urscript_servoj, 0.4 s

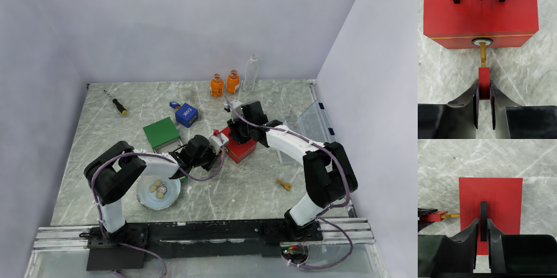R joints 24 92 56 -13 -9 -12, 355 -128 98, 53 40 -75, 62 -79 2, 10. L joints -51 106 49 21 1 2, 289 -45 42, 51 -64 -58, -79 -61 -2, 14. Camera -175 -1 952, 52 -2 -85, -3 -100 0
servoj([0.4110, 1.6062, 0.9785, -0.2355, -0.1591, -0.2030]) # right
rq_move(226) # right
servoj([-0.8895, 1.8509, 0.8488, 0.3665, 0.0170, 0.0387]) # left
rq_move(215) # left

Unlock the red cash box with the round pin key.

servoj([0.4302, 1.6147, 0.9761, -0.2422, -0.1654, -0.2010]) # right
rq_move(255) # right
servoj([-0.8882, 1.8647, 0.8619, 0.4034, 0.0183, 0.0299]) # left
rq_move(255) # left
